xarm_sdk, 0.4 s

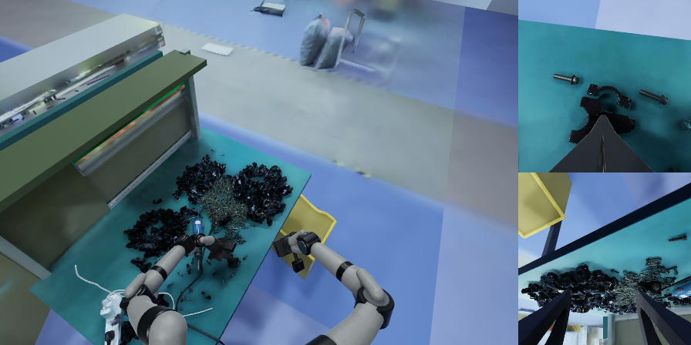R 507 -109 135, 42 28 -86, -55 84 1, 58. L 464 106 30, -17 -66 -74, -97 25 0, 0. Camera -50 -31 1209, 66 4 -75, 9 -100 3
right.set_servo_cartesian([507.1, -108.9, 135.5, 179.6, 30.5, -147.0])
right.set_gripper_position(550)
left.set_servo_cartesian([464.4, 105.5, 30.1, -179.7, -42.6, -104.8])
left.set_gripper_position(0)

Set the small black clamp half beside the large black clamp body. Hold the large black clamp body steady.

right.set_servo_cartesian([514.1, -126.8, 143.3, 179.7, 29.8, -149.0])
right.set_gripper_position(559)
left.set_servo_cartesian([463.2, 105.8, 26.2, -180.4, -42.4, -103.5])
